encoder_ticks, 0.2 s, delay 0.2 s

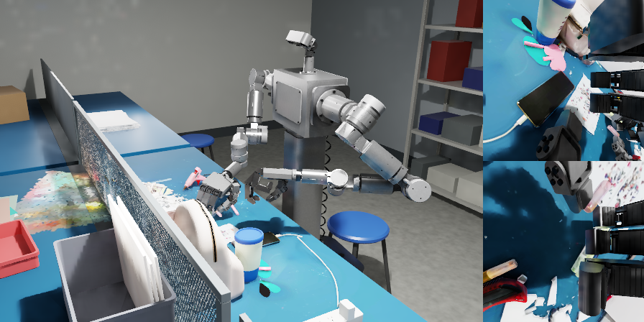R joints -77 113 -158 61 99 24 72, 444 109 39, 10 7 -99, -95 -27 -11, 5, tips -60 -80 123, -61 -98 123, -32 -96 99, -5 -90 65. L joints -43 -60 -84 143 -151 -1 -20, 314 277 148, 19 8 -98, 98 -7 18, 24, tips -57 91 120, -58 119 116, -35 144 124, -11 105 32. Camera 904 1675 855, -32 -88 -34, -94 34 0
1166,3329,247,2744,3169,2326,2867,5,-60,-80,123,-61,-98,123,-32,-96,99,-5,-90,65,1564,1364,1098,3673,328,2035,1822,24,-57,91,120,-58,119,116,-35,144,124,-11,105,32

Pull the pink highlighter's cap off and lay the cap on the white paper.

1206,3423,228,2572,3002,2253,2988,3,-60,-80,123,-61,-99,123,-32,-97,101,-5,-90,65,1564,1364,1098,3673,328,2035,1822,27,-57,91,120,-58,118,116,-35,144,124,-11,105,32
